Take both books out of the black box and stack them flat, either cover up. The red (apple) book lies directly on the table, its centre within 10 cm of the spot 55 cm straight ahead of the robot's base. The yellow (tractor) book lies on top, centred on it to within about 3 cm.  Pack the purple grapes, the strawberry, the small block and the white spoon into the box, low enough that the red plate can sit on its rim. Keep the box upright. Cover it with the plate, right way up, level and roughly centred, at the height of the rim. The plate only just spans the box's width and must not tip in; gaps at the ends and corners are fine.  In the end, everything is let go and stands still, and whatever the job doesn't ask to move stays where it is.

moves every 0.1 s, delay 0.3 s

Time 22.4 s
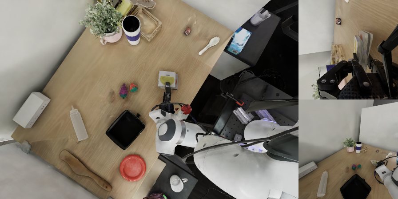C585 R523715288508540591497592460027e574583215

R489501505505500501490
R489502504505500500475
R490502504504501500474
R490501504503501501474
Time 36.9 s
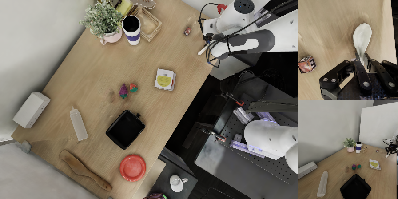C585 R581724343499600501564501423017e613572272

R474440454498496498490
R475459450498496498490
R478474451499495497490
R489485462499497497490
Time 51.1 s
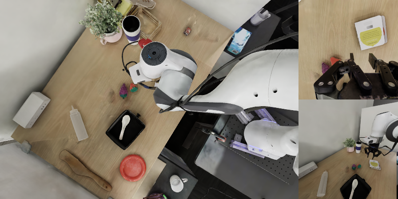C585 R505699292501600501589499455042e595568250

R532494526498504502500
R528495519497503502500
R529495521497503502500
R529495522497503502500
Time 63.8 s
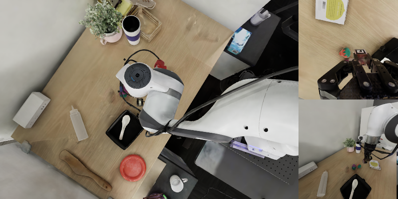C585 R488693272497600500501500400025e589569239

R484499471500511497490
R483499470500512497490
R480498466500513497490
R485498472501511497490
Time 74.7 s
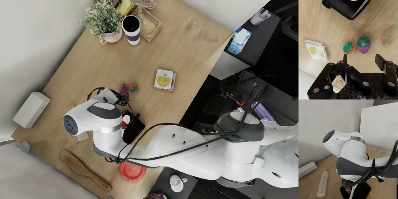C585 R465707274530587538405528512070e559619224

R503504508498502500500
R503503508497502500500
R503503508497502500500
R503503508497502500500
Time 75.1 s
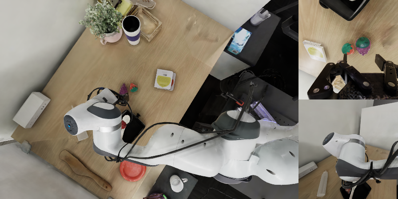C585 R464708274531587539405528512070e558621225

R503503508497502500500
R504503508498502500500
R503503506498502499500
R502503503
R501502500
R500502500
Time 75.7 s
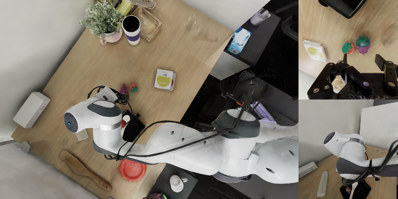C585 R465708276531587538405528513070e558622226

hold
hold
R501501501
R502502500
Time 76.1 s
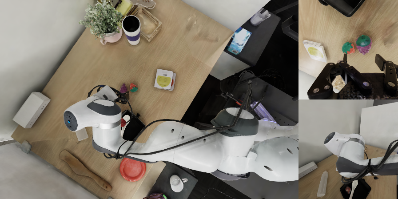C585 R465709276532587537405529514070e558623227

R501501501
R501501500
hold
hold
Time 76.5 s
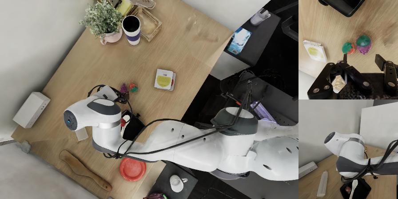C585 R465709276532587537405529514070e558623228

hold
R501505500496499500500
R500510501492498500500
R500517502486497500500
R499521503483497501500
R498527504486497501500
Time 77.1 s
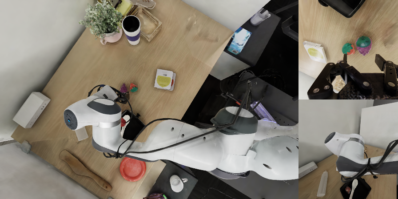C585 R465710276532588535405529514070e558624229

R498531503492497500500e502539520
R497529500496497500500
R496527496
R496519496
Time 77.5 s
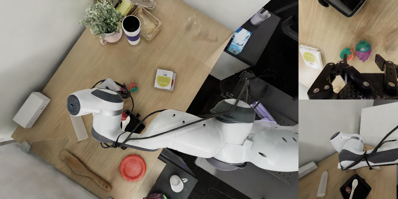C585 R466716277531592522405530509070e558628234

R496512498
R496505499500499500460e502517504
R497502500500499500460
R497501500500499500460
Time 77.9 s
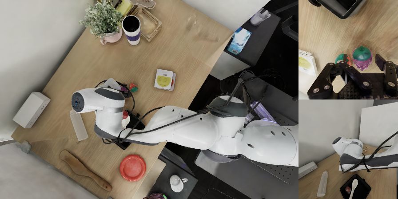C585 R466723277531593520405531507070e559636237

R498501500500499500460
R498501499500499500460
R498501499500499500460
R499501499500499500460
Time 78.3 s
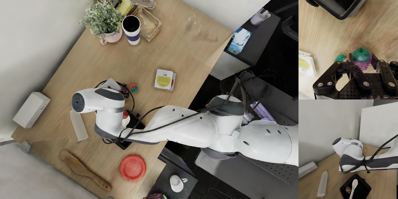C585 R465724277531593521405530506045e559640238

R499501499500499500460
hold
hold
hold
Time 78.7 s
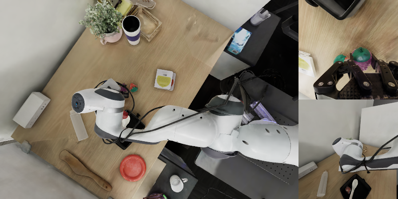C585 R465724277531593521405530506043e560641238

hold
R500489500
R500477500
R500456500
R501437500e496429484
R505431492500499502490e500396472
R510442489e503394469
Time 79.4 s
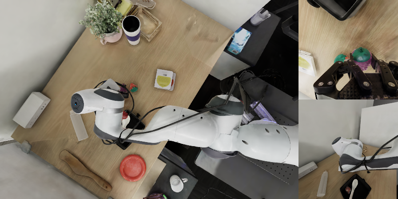C585 R465722276531593521405530506043e560639238

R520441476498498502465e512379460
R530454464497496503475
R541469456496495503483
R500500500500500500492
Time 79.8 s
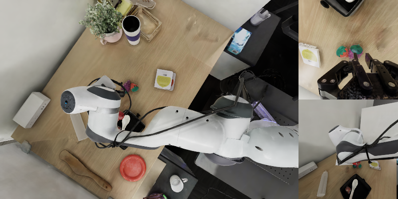C585 R461706275526594520403526504022e559626235

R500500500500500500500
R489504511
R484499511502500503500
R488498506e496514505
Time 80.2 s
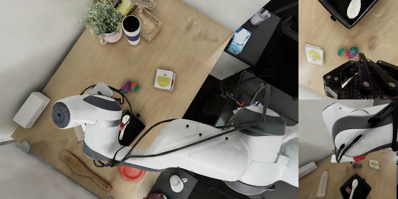C585 R460693265520596519402520500000e562606227

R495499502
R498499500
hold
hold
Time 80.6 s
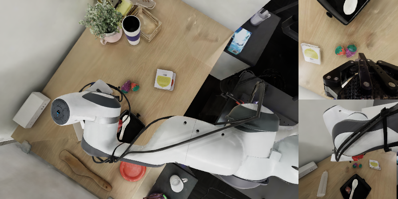C585 R457693268518596520402518500000e561609229

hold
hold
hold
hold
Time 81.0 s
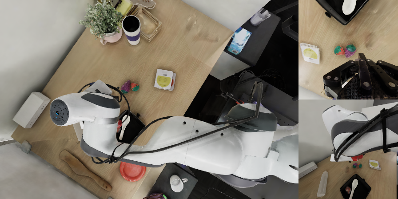C585 R456693268518596520402518500000e561610229

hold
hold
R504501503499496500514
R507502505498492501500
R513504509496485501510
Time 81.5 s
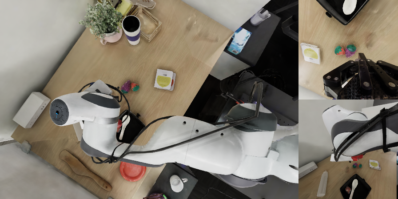C585 R456693268518596520402518500000e561610229

R520504511494479502500
R527503512493475502509
R532502510492473502509
R536501507491472502518
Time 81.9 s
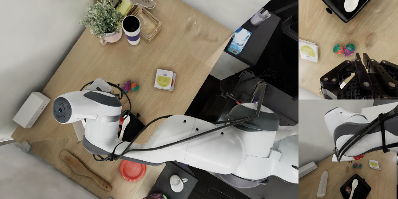C585 R457695270516597520402518492014e561608229

R537501504491471502509
R538502503492471503517
R538502503492470503509
R538502502492470503517
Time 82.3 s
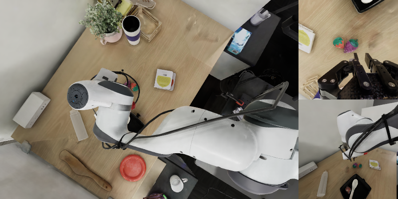C585 R461697276510598516407515467028e565598231

R537502502492470503509
R534503502492470503516
R532504501492471504509
R527506499492472504514
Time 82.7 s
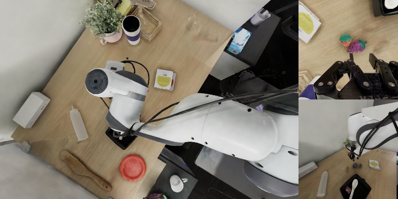C585 R469699281504599510420510441047e570589235

R522507496493474504507
R516510494495481504506
R512511493497488503500
R509511492498493503500
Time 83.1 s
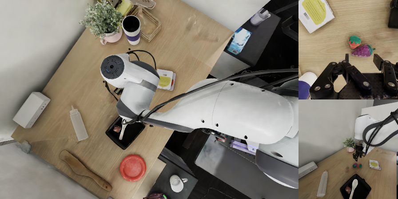C585 R476701285501600503439503421065e575584241

R506511492498496503500
R504510493499497503500
R503510494499497503500
R501511494499498503500
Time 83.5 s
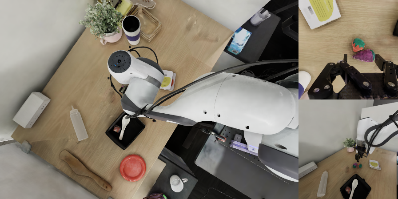C585 R478704286500600500448500415069e576584244

R500512494499498502500
R500512494500498502500
R499509494500498502500
R498506495500498503500
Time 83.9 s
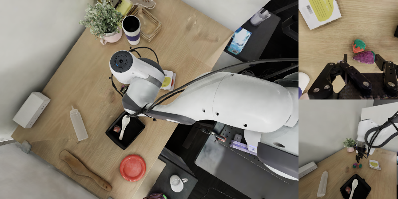C585 R479707286500600499449500414069e575585244

R498503495500498503500
R498502495500498503500
R498502495500498503500
R499502494500498503500
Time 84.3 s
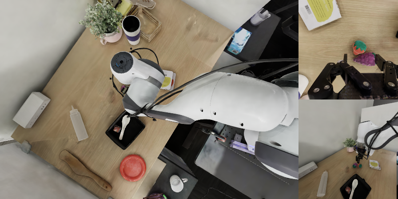C585 R479709286500600499449500414069e575586244

R499502494500498502500
R499502494
R499502494
R499502494
R499502494
R499502494
R500502495
R501502496
R503501498
R503501499
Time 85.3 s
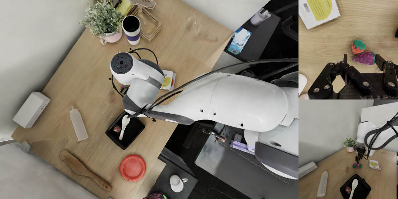C585 R478709286499600499450499413069e575586244

R503500499
R503500499
R503500499
R503500499
R503500499
R503500499
R503499499
R502498499
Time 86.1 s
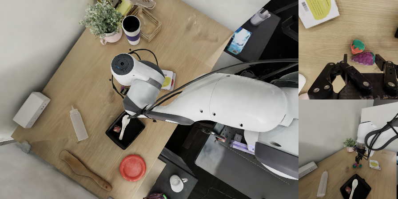C585 R478709285499600500450499413069e575586244

R502497499
R501497499
R501497499
R503504498500503500500
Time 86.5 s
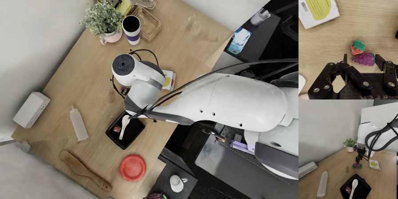C585 R478710285498600500450499413069e575586244

R505511496500506500500
R506521495500509500500
R506528495500511500500
R503531496500509500500
R500531497501506500500
R498526498501504500500
R496520498501503500500
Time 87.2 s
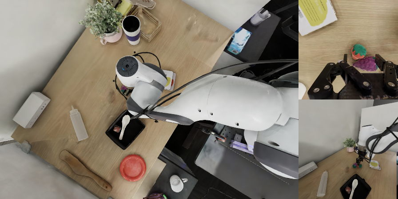C585 R481715284498600499445498416069e574587244

R496514498
R495509498
R494505499501502500460
R494503499501502500460
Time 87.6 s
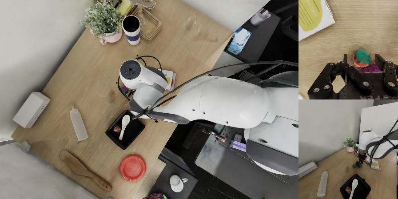C585 R482723284498600499443498418069e572590245

R494502499501502500460
R494502499501502500460
R495502499501502499460
R495503499501502499460
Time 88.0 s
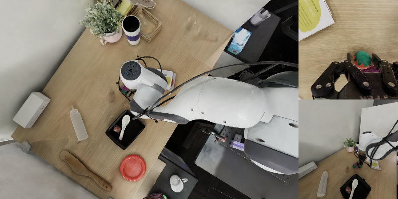C585 R482724284498600499443498418050e572591245

R495503499501502499460
R496503500501502499460
R496503501
R496503501
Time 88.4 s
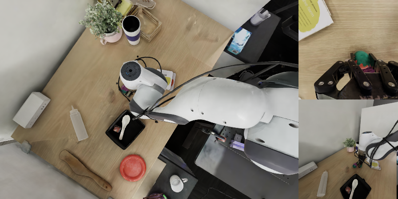C585 R481724283497600499443498418040e572591245

R496503501
R496503501
R496490501
R497478501
R499456497
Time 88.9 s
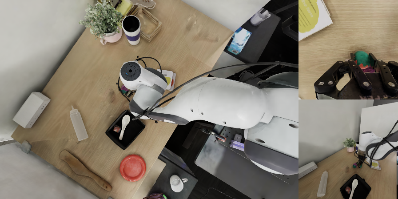C585 R481724283497600499442498419040e572591245

R502436492
R505425476
R507423462
R512441453501500497490
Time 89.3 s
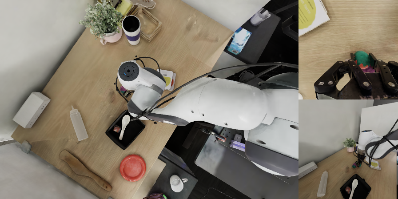C585 R478720283496600499441497419040e573589244

R516460451501500496490
R519475454502501496490
R519485469502501496490
R518488470502501496490
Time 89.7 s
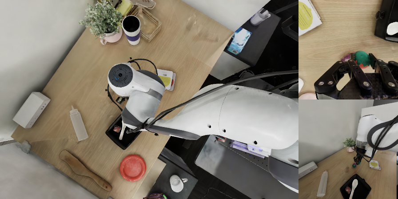C585 R474700271495600498441495419040e578580238

R516488468502500497490
R515488462502500497490
R514488468503500497490
R513488466503500497490
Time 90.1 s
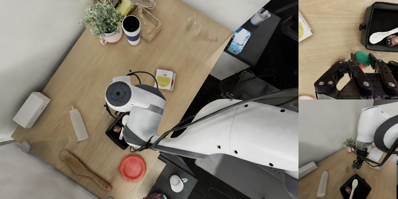C585 R475697258496600497440495420040e580576233

R513488465502500498490
R512488461502500498490
R512489469502500498490
R512488467502500498490
